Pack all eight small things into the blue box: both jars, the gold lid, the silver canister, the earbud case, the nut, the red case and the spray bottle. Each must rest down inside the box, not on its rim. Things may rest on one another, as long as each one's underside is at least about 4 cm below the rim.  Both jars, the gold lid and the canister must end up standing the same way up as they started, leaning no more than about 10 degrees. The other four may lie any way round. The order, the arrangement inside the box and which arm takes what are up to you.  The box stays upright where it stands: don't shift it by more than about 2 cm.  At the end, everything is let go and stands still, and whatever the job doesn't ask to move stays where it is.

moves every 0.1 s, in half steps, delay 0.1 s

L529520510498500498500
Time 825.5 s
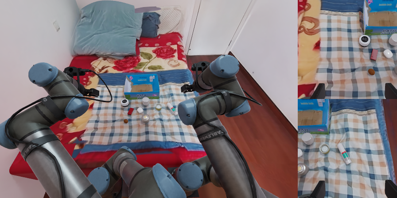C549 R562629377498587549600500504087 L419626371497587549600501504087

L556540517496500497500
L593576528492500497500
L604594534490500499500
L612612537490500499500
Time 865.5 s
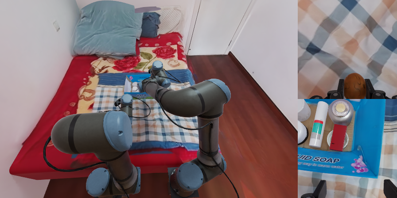C549 R515701454493595529597500524087 L449717401478595523574501567033

R571496372500474500500 L517426647500532500490
R566498382502476500500 L519438650500534500490
R548498413500482502500 L520454656500534498490
R537498434502488502500 L520460658500536500490
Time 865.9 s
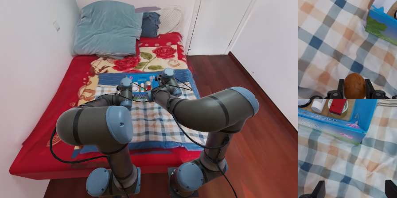C549 R527701432489595528592500538087 L452704428484595527586501550033

R516498472 L519474662498536500490
R508498485 L519480662500536500490
L519494662498536500490
L519500662500536500490
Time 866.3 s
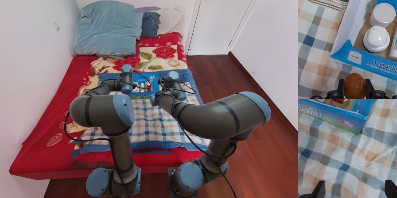C549 R529701428487595528592501540087 L456700458490595530595500530033

L519516662500536500490
L521524662500536500490
L519540650498530500490
L518546638498524500490
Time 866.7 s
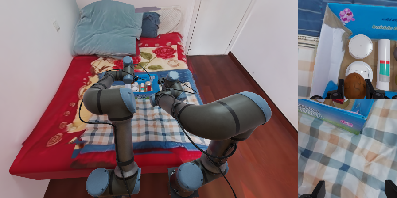C549 R529700428487595528592501540087 L459702483496595531599501511033

L513546599500512500490
L509538572
L504522531
L500512514
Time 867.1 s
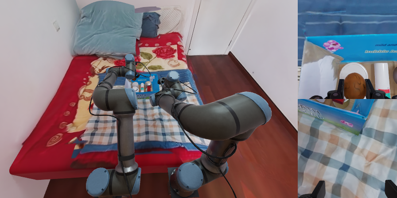C549 R529700428487595528592501540087 L461709502498595531600501503033

L500504498
hold
hold
hold
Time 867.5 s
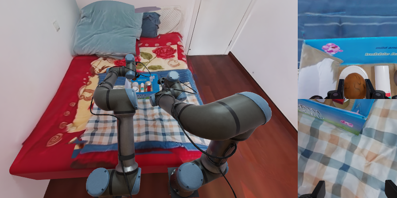C549 R529700428487595528592501540087 L461710502498595531600501503033

hold
L500524500
L500546500
L500560500
L500558500
L500540500
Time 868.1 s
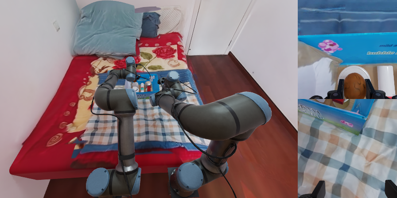C549 R529700428487595528592501540087 L461718502498595532600501503033

L500526500
L500512500498500500514
L500510500498500500508
L500484500500500500508
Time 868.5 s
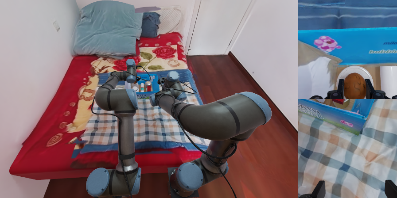C549 R529700428487595528592501540087 L461721502498595531600501503039

L500458500
L507424475
L516406454
L530406411500500500540
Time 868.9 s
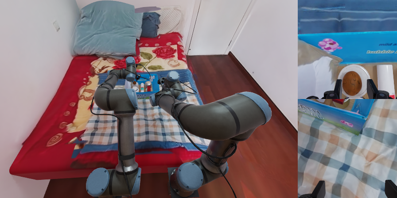C549 R529700428487595528592501540087 L462710498498595531600501503041

L539418390500500500540
L540432380500500500540
L538436392500500500530
L527452421500500500517
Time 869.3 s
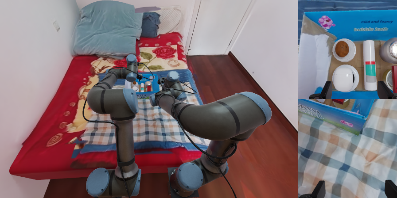C549 R529700428487595528592501540087 L468698478498595531600501503083

L522462442
L509482475
L506492489
hold
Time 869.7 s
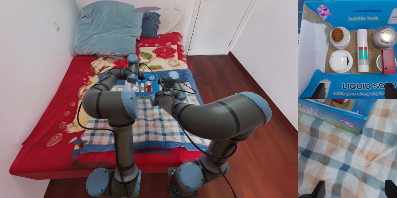C549 R529700428487595528592501540087 L471693471498595531600501503087

hold
hold
hold
hold
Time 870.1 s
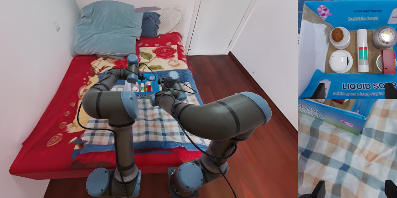C549 R529700428487595528592501540087 L471693471498595531600501503087

hold
hold
hold
hold
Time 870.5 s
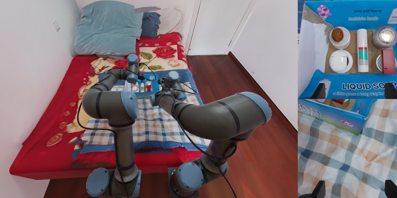C549 R529700428487595528592501540087 L471693471498595531600501503087

hold
hold
hold
hold
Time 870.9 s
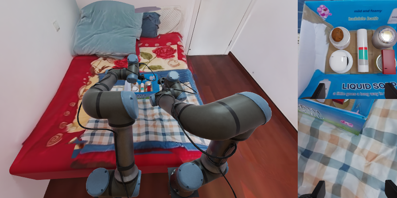C549 R529700428487595528592501540087 L471693471498595531600501503087

done
